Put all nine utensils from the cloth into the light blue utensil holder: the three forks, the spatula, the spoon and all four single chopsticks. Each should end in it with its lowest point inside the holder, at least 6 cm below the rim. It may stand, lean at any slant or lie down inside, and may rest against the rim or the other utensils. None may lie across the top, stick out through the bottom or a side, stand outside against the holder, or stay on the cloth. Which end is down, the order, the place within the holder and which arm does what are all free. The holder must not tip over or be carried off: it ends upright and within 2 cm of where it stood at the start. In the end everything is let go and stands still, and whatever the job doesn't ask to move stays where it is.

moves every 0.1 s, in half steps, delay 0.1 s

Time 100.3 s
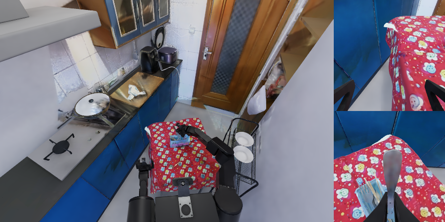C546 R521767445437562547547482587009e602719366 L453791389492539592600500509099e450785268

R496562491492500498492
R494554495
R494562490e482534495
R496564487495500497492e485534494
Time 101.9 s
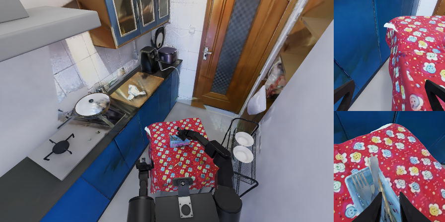C546 R522779445437562546547483587025e598725366 L453791389492539592600500509099e450785268

R492522489
R499516493
R501506498
hold
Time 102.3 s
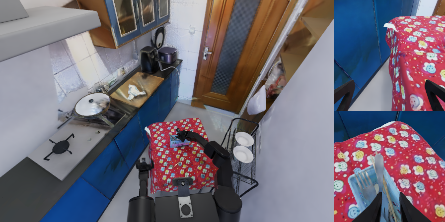C546 R521782443437563545546484587025e598726366 L453791389492539592600500509099e450785268

hold
R511482492500492491500
R522460484500484482500
R528438476503478477500
R538412483508476475500
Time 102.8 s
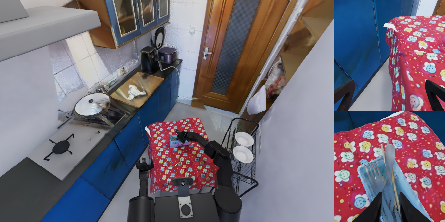C546 R524782438442573536536483592025e599723366 L453791389492539592600500509099e450785268

R525436473507474472500
R507474456506474471500
R491504439501472471500
R493516436502472470500
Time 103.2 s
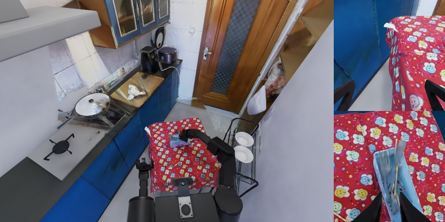C546 R526779429453584527515477596025e603716367 L453791389492539592600500509099e450785268

R493514443504472471500
R487510442503470472500
R484512443504470471500e488500505
R477512439503470472500e481504506
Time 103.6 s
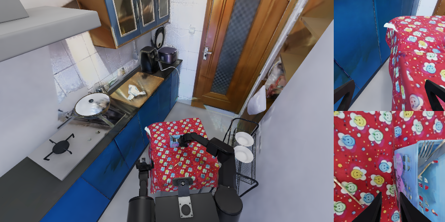C546 R528786418472594521493476597025e601716368 L453791389492539592600500509099e450785268

R465516433501470476500
R472524427500468473500
R477528427498468472500
R477528430501470471500
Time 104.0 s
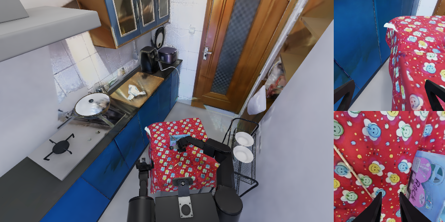C546 R525791407488598517471481594025e595717369 L453791389492539592600500509099e450785268

R477528430501470471500
R478530426498468472500
R480534429496470473500
R481534436496474478500
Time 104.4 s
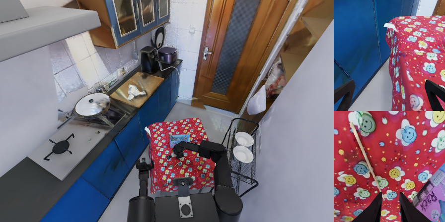C546 R523798395508598517451489586025e587718371 L453791389492539592600500509099e450785268

R483524451497480485500
R490526468498486490500
R494526481499490493500
R498526486499492493500
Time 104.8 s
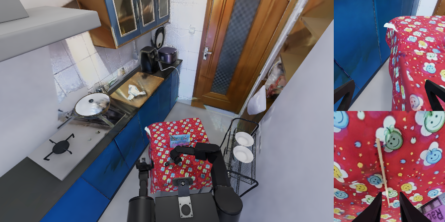C546 R520803388515597517441495581025e580721372 L453791389492539592600500509099e450785268

R499522493498496495500
R501518498500498496500
R503516499500496496500
R501516494500496496500
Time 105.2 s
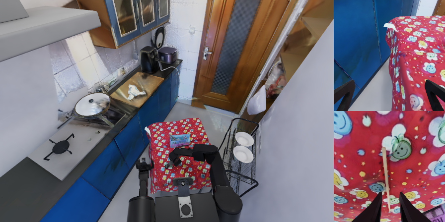C546 R520807387518597517439498579025e577723371 L453791389492539592600500509099e450785268

R500516496500498496500
R498516495500496496500e484500501
R500510500e487494503
hold
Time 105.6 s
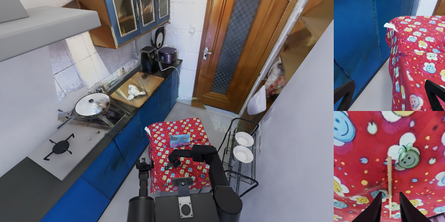C546 R520810385521597516437501578025e575724371 L453791389492539592600500509099e450785268

R502494510
R501494507
R501494507
R502496505
R502496505
R502496505
R502496505
R503496504
R503496504
hold
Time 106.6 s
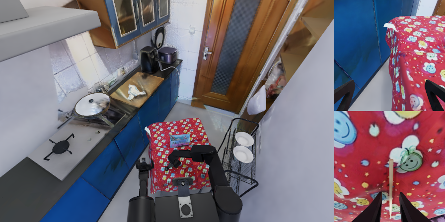C546 R520810386520596517437500578025e574724371 L453791389492539592600500509099e450785268

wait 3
R498510499
R498520499
R503522499
R500520496
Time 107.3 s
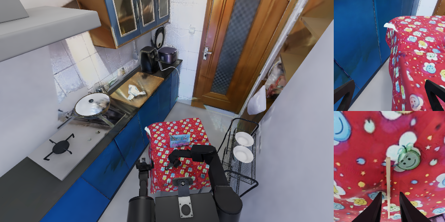C546 R521811387520596518437499577025e574723371 L453791389492539592600500509099e450785268

R497518492
R495520488
R496522487
R497522485
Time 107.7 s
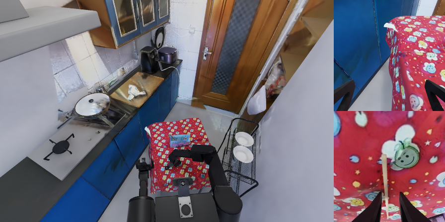C546 R521812388520596519437498578025e574724371 L453791389492539592600500509099e450785268

R497518485496500500475
R496516487496500500475
R496514487497500501489
R496514487
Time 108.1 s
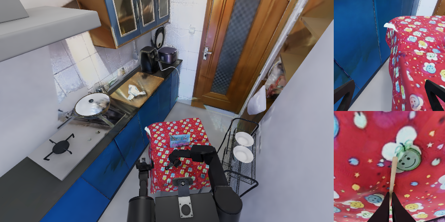C546 R521812388520596518437498578003e573724371 L453791389492539592600500509099e450785268

R496514487
R497514485
R497498485
R497482485
R494444486496508512497
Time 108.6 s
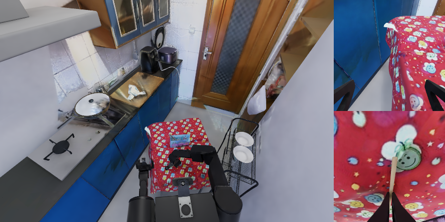C546 R521812387521596518437500578003e576723371 L453791389492539592600500509099e450785268

R494410490500514522497
R502388496502518530497
R504382497503520533497
R497426492502508521497
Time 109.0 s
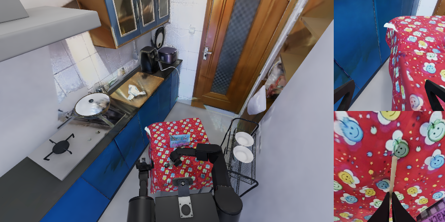C546 R520796384506599514450491586003e585720371 L453791389492539592600500509099e450785268

R497468492503498508497
R501488498
R500490500
R500490500
